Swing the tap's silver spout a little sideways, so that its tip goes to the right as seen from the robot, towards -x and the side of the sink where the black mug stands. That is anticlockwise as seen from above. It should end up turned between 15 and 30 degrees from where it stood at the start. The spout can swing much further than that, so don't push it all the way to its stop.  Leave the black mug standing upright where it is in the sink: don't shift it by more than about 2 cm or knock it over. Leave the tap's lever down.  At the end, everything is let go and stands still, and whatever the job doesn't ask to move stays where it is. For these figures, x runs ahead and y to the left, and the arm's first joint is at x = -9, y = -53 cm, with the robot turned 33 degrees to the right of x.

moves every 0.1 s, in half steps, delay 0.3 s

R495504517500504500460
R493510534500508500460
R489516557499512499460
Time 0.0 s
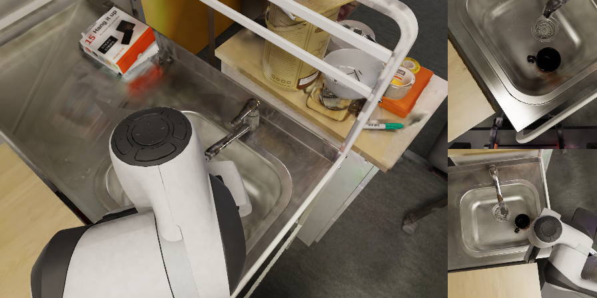C560 R480636295500600503596500527078e514565181

R488520567497514500460
R488516562499514501482
R488516559500514500500
R485516562500516500500
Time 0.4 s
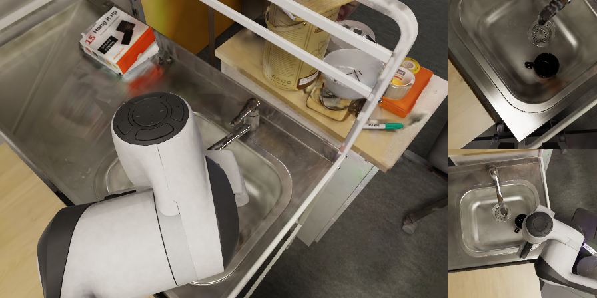C560 R478639305500600502598500519000e511562189

R484520566499518499500
R487524569499518499500
R488522567500518500500
R488520564500518500500
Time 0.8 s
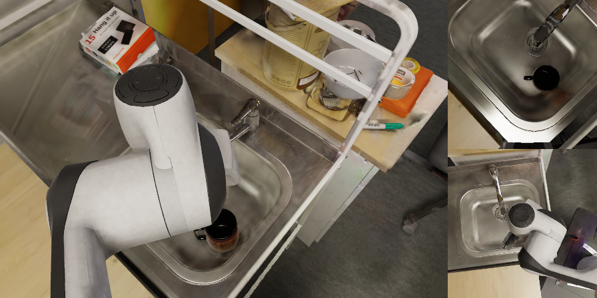C560 R476643317500600502600500507000e506558204

R488524564497522500500
R487528563497522500500
R485526559500520500500
R491514535500512500500
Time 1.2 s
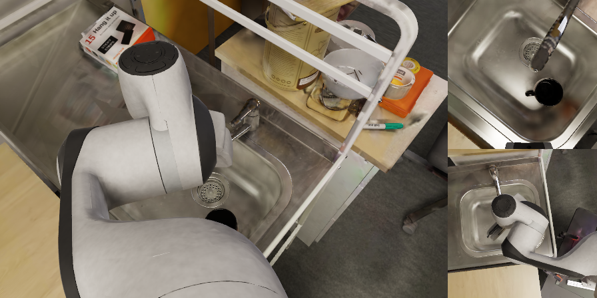C560 R473647331500600501600500491000e502558219

R494510524500510500500
R496512526500514500500
R493518532499512499500
R494518527499510499500
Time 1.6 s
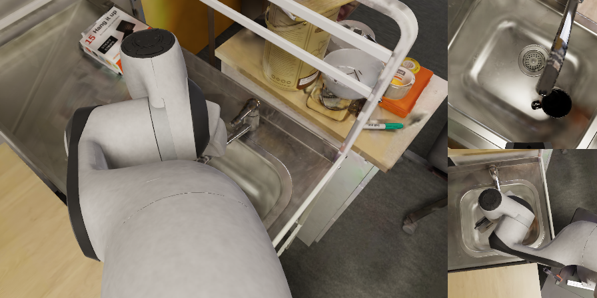C560 R471651339500600501598500480000e499559230

R497508519500508500500
R499504513500506500500
R496508513500506500500
R495510514500506500500
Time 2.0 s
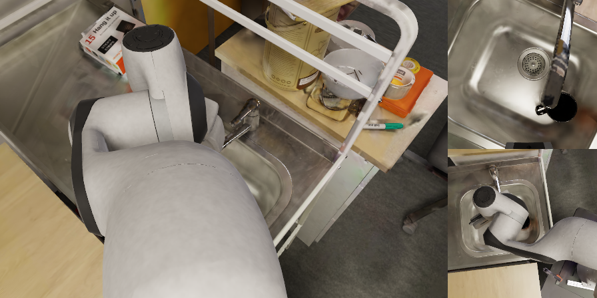C560 R471654345500600500596500472000e498561236

R496510513500506500500
R496508513500508500500
R498506509
R499504504
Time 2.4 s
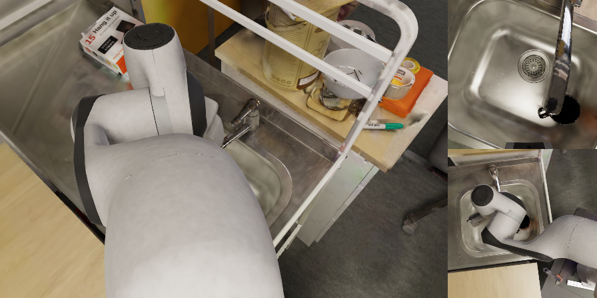C560 R470656347500600500595500468000e497561238

hold
hold
hold
R503518508
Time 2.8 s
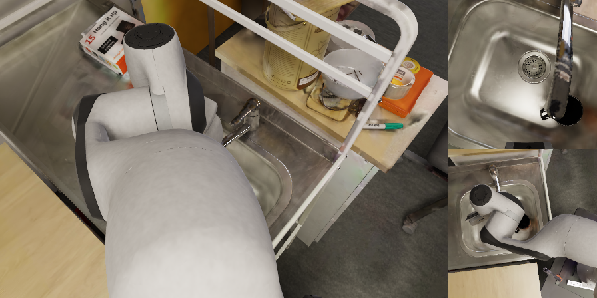C560 R470657348500600500594500465000e497562240

R505536515
R508560524
R510568525
R507556519
R505552518
R504552517
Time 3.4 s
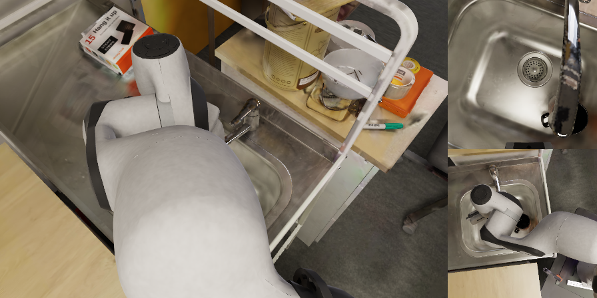C560 R471667351500600500594500465000e496564246

R508552512
R510546506
R517522496
R525512487
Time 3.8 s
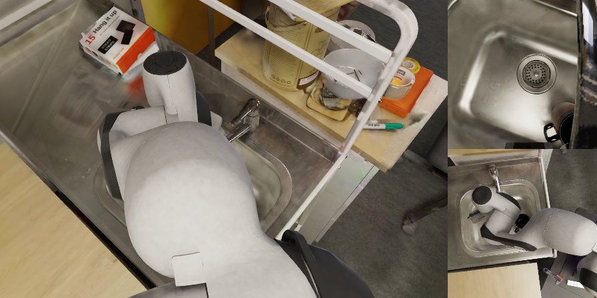C560 R472679354500600500594500465000e495568252

R527504481
R527500479
R532500473
R538500470
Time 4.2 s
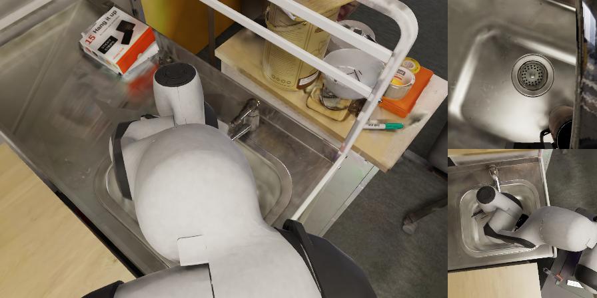C560 R477682353500600500594500465000e496568253

R545500468
R544500469
R529502480
R525502484
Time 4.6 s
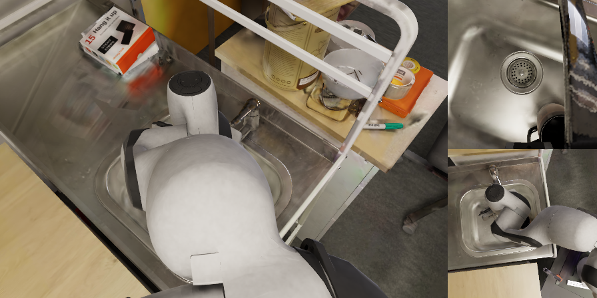C560 R484682347500600500594500465000e498566250

R523502486
R532502483
R523502486
R515502489
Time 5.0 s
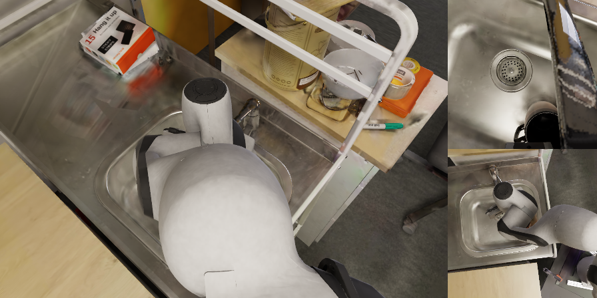C560 R490682344500600500594500465000e499564247

R515502492
R518502492
R516502491
R514502491
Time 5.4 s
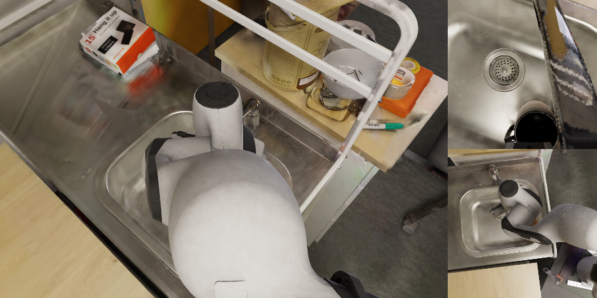C560 R494682342500600501594500465000e500564245

R514502491
R511500494
R505500497
hold
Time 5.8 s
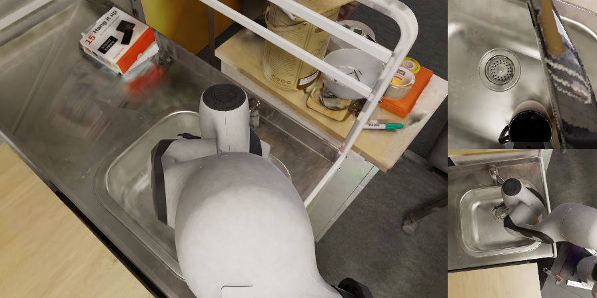C560 R496682341500600501594500465000e501563244

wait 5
R494486497
R486472498
R478440494
R477422490
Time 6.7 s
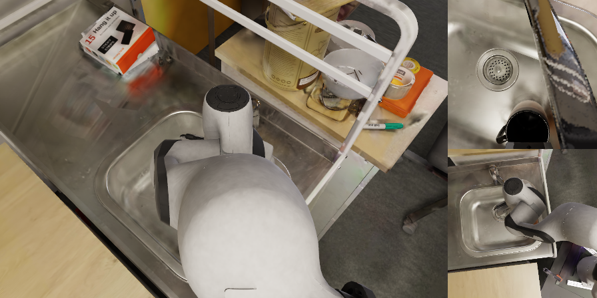C560 R497682341500600500594500465000e501563242

R484410485
R491414484
R492438488499500499540
R494458492499500499540
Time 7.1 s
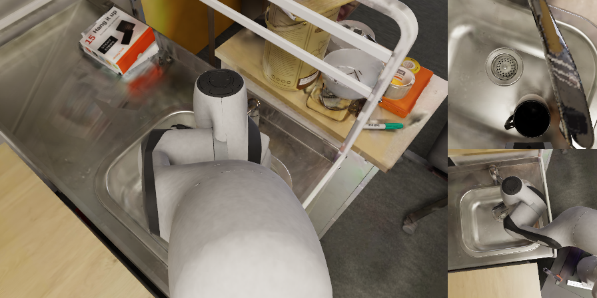C560 R493666339499600501594501465000e502560234

R496484499499500499540
R499496501501500499540
R500500503501500499531
R499500501501500499518
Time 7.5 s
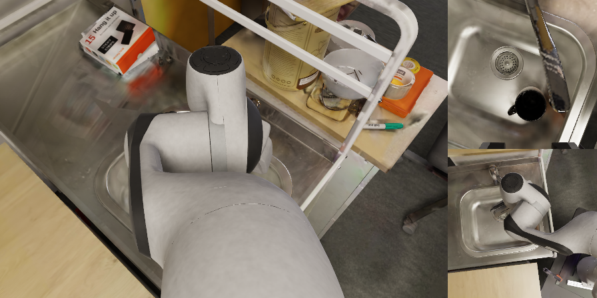C560 R492657336499600500594500466048e503558227

hold
hold
hold
hold
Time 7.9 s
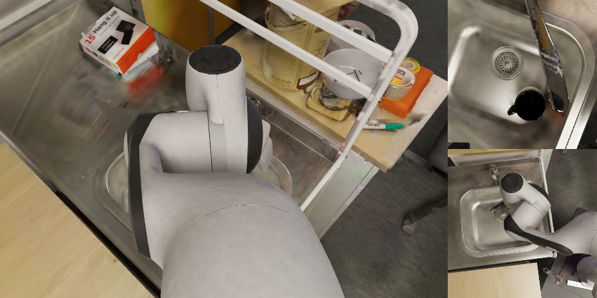C560 R492657336500600500594500466079e503558226

hold
hold
hold
hold
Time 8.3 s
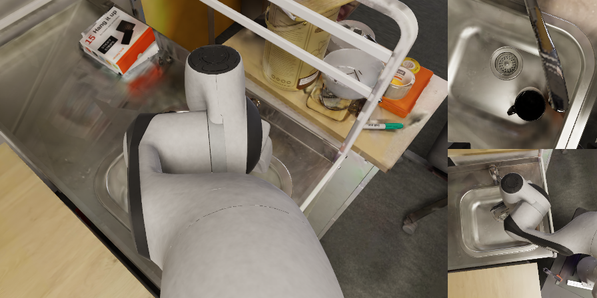C560 R492657336500600500594500466078e503558226

hold
hold
hold
hold
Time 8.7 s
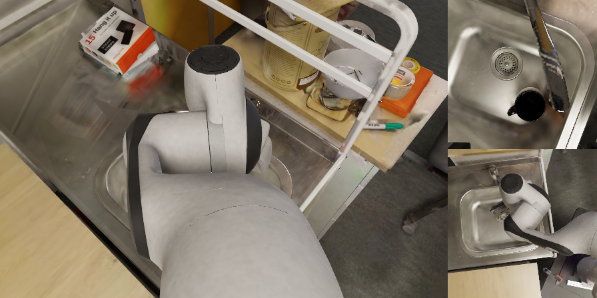C560 R492657336500600500594500466078e503558226

hold
hold
hold
hold
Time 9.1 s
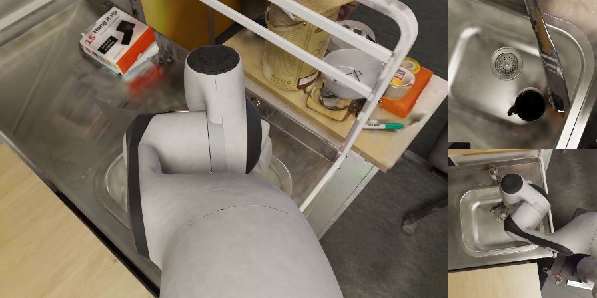C560 R492657336500600500594500466078e503558226

hold
hold
hold
hold
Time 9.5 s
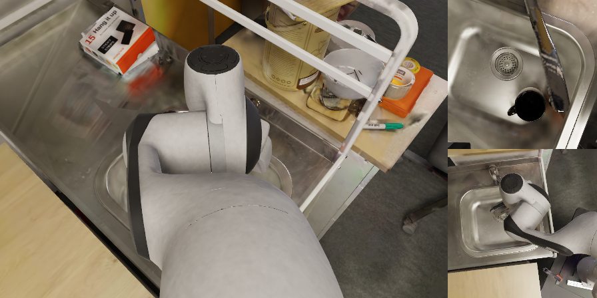C560 R492657336500600500594500466078e503558226

done
